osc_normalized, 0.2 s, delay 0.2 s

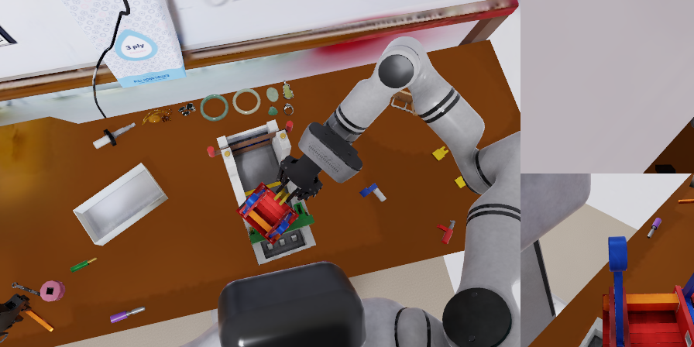R 268 -80 203, -30 54 -79, 82 57 8, 20. L 166 542 27, 2 2 -100, 68 -73 0, 21. Camera 118 7 975, 25 -6 -97, -22 -97 0

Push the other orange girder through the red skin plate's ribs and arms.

[0.000, 0.000, 0.000, 0.000, 0.000, 0.000, 1.00, 0.000, -0.001, -0.024, 0.000, 0.000, 0.000, 0.41]
